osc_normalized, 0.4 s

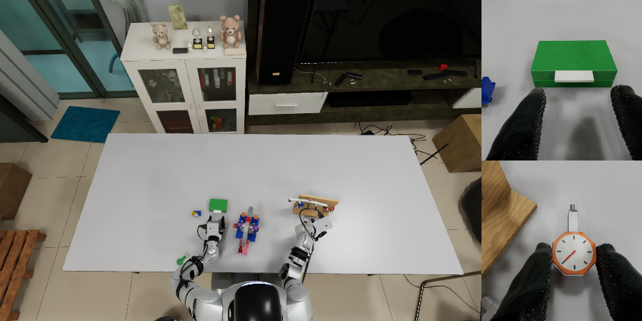R 303 -343 35, 23 -72 -66, -95 -33 3, 31. L 361 148 35, 96 -7 -26, -7 -100 0, 47. Camera 28 42 1169, 49 -1 -87, -1 -100 0

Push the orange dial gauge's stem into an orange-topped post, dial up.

[0.013, 0.157, 0.011, 0.003, -0.002, 0.445, 1.00, 0.000, 0.000, 0.000, 0.000, 0.000, 0.000, -0.23]
